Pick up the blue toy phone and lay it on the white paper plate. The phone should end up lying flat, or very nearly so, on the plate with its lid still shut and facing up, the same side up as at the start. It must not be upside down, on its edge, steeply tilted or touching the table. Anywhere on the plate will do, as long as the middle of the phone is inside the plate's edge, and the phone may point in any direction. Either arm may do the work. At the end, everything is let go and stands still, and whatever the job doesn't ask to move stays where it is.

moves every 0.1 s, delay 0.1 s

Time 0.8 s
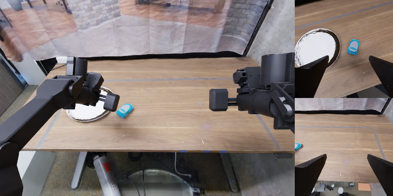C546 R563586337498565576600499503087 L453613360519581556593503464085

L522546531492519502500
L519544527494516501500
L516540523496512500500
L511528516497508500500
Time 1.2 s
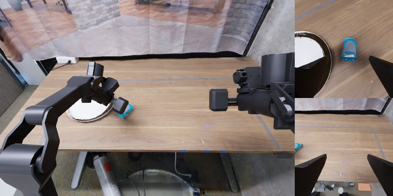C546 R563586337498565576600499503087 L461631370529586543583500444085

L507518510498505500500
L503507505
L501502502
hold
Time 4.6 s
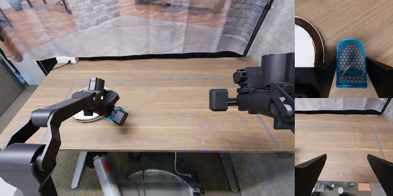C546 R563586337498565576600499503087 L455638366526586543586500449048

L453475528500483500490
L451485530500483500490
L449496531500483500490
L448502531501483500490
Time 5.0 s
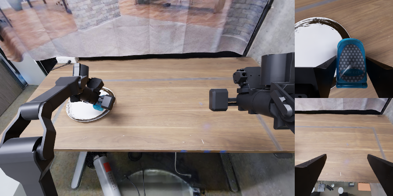C546 R563586337498565576600499503087 L435632377515587548596500471048

L455510527501485500490
L461514523501488500490
L475513516500493500490
L485509510500496500490
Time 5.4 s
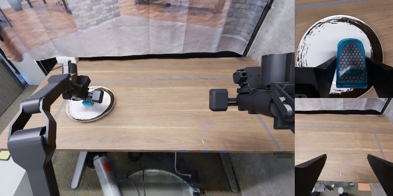C546 R563586337498565576600499503087 L420638386506587549599500488048

L493503505
L498499502
L499496502
L500497501
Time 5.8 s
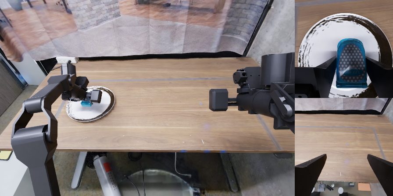C546 R563586337498565576600499503087 L418639387506587549599500489048

L499497501
L500498501
L500498501
L500498501
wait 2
L501505502
L501509505
L501516507501500500490
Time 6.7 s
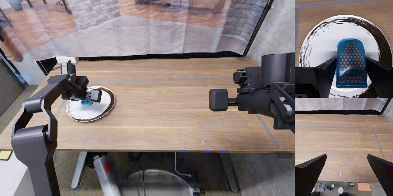C546 R563586337498565576600499503087 L418640388506587549599500489048

L501521507
L500519506
L500516505
L500511503
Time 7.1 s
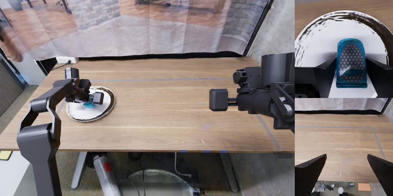C546 R563586337498565576600499503087 L419647390506586550599500489048

L499507502
L499503501
L500502500
L500501499
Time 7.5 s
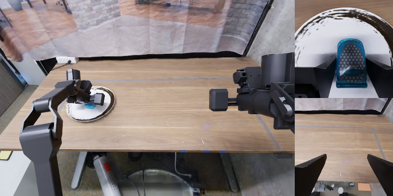C546 R563586337498565576600499503087 L419648391506586550599500489048

hold
hold
hold
L500501500500500500538
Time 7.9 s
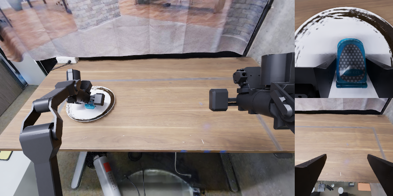C546 R563586337498565576600499503087 L419649391506586550599500489048

L500502500500500500538
L500497499500500500536
L500493497500500500515
L499485494
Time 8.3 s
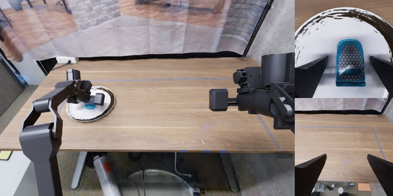C546 R563586337498565576600499503087 L419647390506586550599500489088

L499479492
L499471487
L500466483500499500500
L500460476
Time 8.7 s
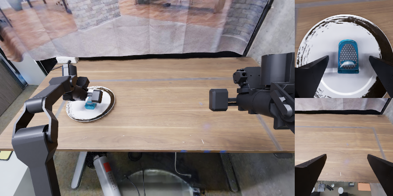C546 R563586337498565576600499503087 L419636386505586551599500489086

L501457471
L501467476
L501479484
L501493493
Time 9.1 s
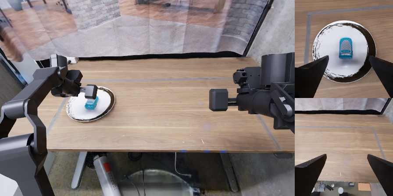C546 R563586337498565576600499503087 L419622377505586551600500490086

L501498498
hold
hold
hold
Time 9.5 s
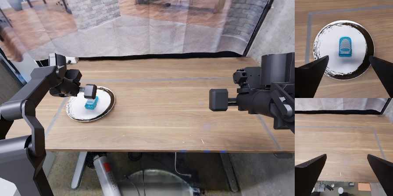C546 R563586337498565576600499503087 L419622377505586551600500490086

hold
hold
hold
hold
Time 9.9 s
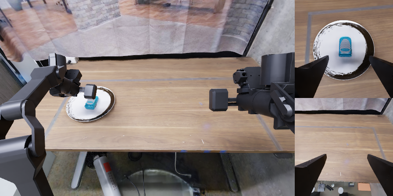C546 R563586337498565576600499503087 L419622377505586551600500490086

hold
hold
hold
hold
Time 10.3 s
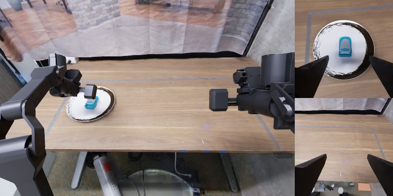C546 R563586337498565576600499503087 L419622377505586551600500490086

hold
hold
hold
hold
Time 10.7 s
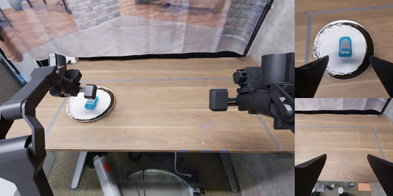C546 R563586337498565576600499503087 L419622377505586551600500490086

done
